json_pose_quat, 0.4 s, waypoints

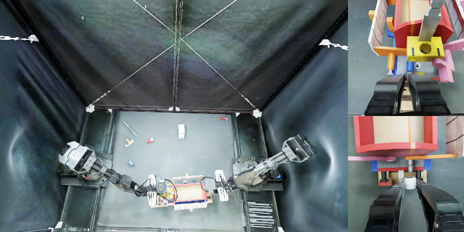R -95 -214 93, -5 44 -90, 100 9 -1, 16. L -112 44 82, 6 -67 -74, -99 -10 2, 0. Camera -229 15 1235, 45 -1 -89, 2 -100 2
{"right": {"position": [-0.095, -0.214, 0.093], "rotation": [0.169, -0.658, -0.719, -0.148], "gripper": 0.016}, "left": {"position": [-0.112, 0.044, 0.082], "rotation": [0.247, 0.694, -0.622, 0.263], "gripper": 0.000}}

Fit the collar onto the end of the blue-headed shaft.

{"right": {"position": [-0.091, -0.213, 0.080], "rotation": [0.162, -0.661, -0.718, -0.146], "gripper": 0.000}, "left": {"position": [-0.116, 0.044, 0.081], "rotation": [0.248, 0.690, -0.627, 0.263]}}
